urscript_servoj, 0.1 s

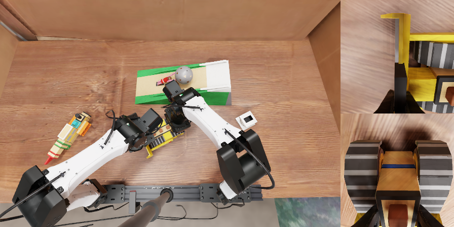R joints 31 103 73 -59 -16 95, 266 -42 77, -9 24 -97, -90 -44 -2, 31. L joints -45 86 57 -56 -6 -71, 204 78 88, 13 1 -99, 45 -89 5, 8. Camera 53 -33 850, 33 0 -95, -1 -100 0
servoj([0.5434, 1.8040, 1.2769, -1.0376, -0.2744, 1.6514]) # right
rq_move(164) # right
servoj([-0.7770, 1.5008, 0.9995, -0.9835, -0.1064, -1.2312]) # left
rq_move(231) # left

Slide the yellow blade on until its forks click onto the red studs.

servoj([0.5548, 1.8089, 1.2788, -1.0575, -0.2753, 1.6584]) # right
rq_move(255) # right
servoj([-0.7784, 1.5064, 1.0074, -1.0087, -0.0892, -1.2337]) # left
rq_move(255) # left
